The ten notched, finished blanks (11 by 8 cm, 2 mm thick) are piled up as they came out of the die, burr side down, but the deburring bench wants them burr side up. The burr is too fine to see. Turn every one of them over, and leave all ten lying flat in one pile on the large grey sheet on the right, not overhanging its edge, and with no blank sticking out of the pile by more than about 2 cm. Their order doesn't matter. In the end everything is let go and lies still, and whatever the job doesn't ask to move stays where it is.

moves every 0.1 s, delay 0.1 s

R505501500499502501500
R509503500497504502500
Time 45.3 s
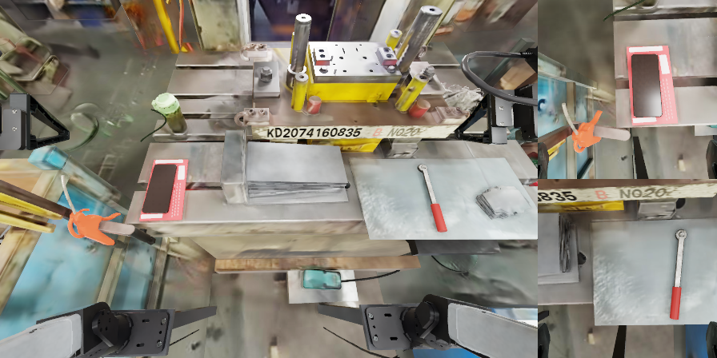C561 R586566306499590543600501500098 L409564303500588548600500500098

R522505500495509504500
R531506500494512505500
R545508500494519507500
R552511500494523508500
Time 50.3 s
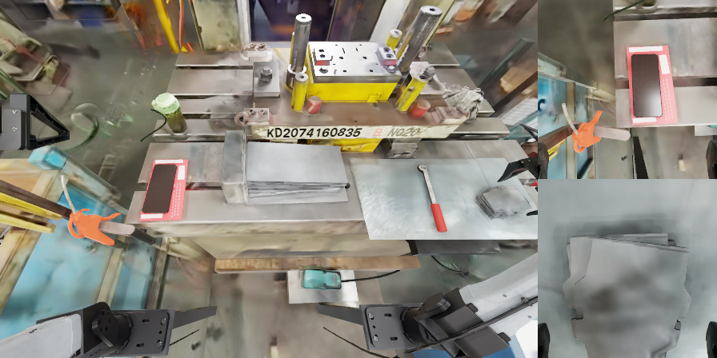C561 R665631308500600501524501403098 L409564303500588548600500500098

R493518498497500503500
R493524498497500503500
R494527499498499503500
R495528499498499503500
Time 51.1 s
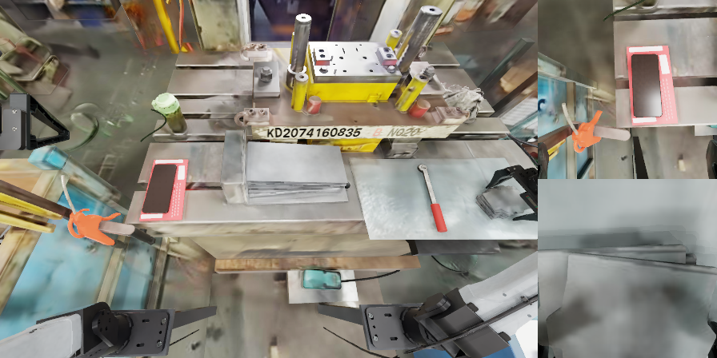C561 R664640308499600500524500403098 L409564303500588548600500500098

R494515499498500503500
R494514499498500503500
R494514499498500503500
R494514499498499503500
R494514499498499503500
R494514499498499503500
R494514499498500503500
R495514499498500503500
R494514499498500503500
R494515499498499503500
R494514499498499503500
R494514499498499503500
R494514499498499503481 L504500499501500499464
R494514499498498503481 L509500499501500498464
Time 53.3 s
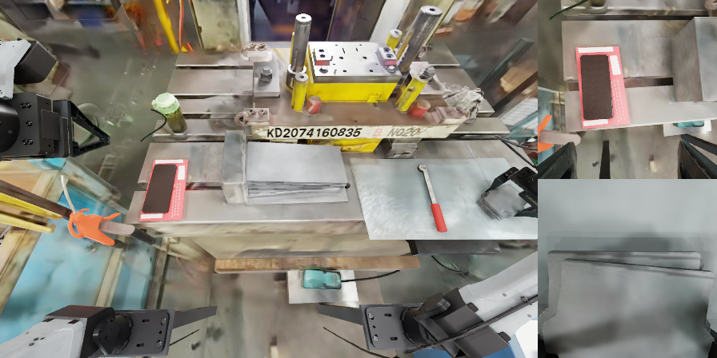C561 R665640308500600500548500413081 L429565302513586550599487497063

R492514496497480503460 L574506504506488475500
R492514496496485503490 L577505506506487473500
R494480498498489501490 L579508510506485472500
R496446500500491499490 L580509513505485471500
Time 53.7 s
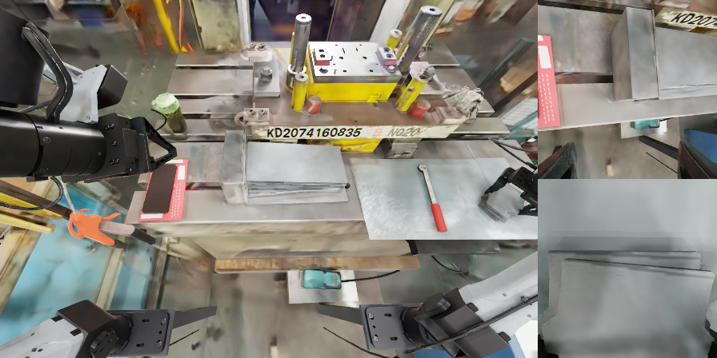C561 R665640308500600501564500423080 L454570298529581551595468497063

R496420502502493497490 L580511514506484470500
R497395505505495494490 L581512515506485470500
R488402505505497493490 L580513515507485470500
R474413500504498495490 L579509515507486468500
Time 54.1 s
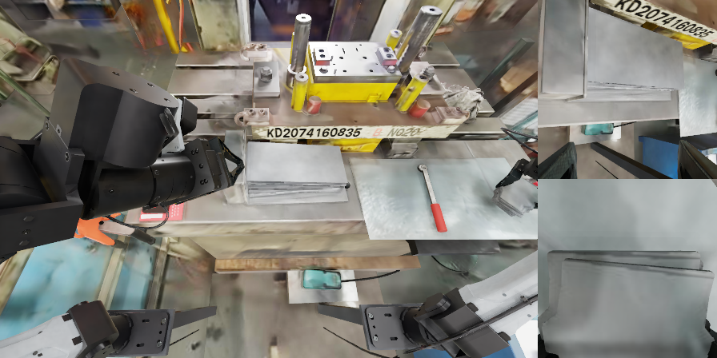C561 R665628310500600501569500427080 L483579297545572554584445503063

R457430498503498497490 L577507514508486467500
R449441500503498498490 L576505513509487466500
R437451503504498497490 L575506512509488466500
R430457505505498496490 L573506511509488465500
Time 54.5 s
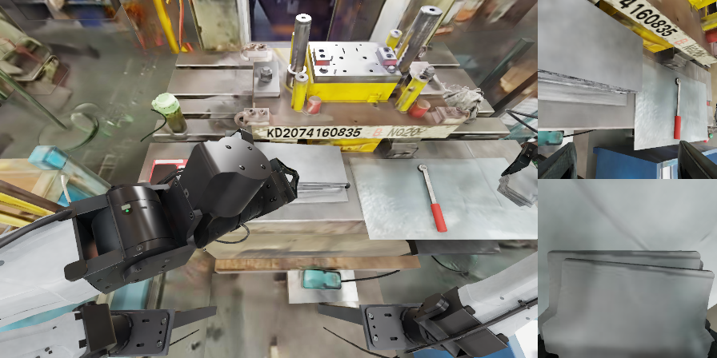C561 R654617311500600500572500430080 L508589296556558559568427507063

R419462508507497496490 L572503511509489464500
R415465511508497496490 L572499510509489463500
R412468513509498496490 L567498509508490463500
R411471513509499497490 L563496508508490463500
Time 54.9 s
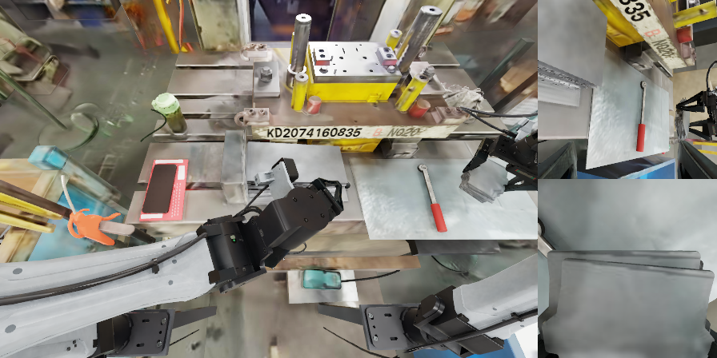C561 R630614312498600497577500436080 L528599297563542565550414507063

R413474512509500498490 L556490508508491464500
R415475510509502499490 L549488507508492466500
R425476509509503500490 L539489506506493470500
R433476507508504500490 L533492505505494474500
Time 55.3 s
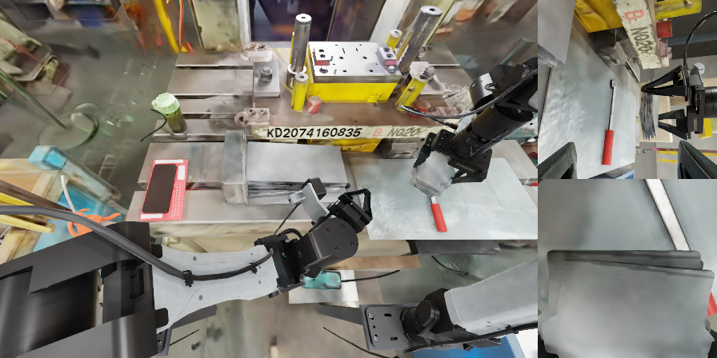C561 R599613316499600498582500443080 L547607297567523570527404505063

R448475507508504501490 L525493503504495478500
R458474507508505501490 L520495502504496482500
R472472506508505501490 L513495501503497486500
R482471506509505501490 L509495501502497489500
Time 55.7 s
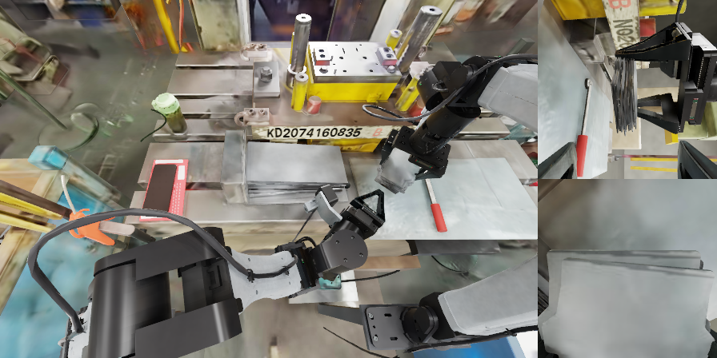C561 R579613318499600499584500445080 L556609298568508573509400502063

R492484499503504500490 L504494502501498493500
R498497492497503500490 L501495502501499497500
R500497492497502500490 L500497501
R501496493 L500498501
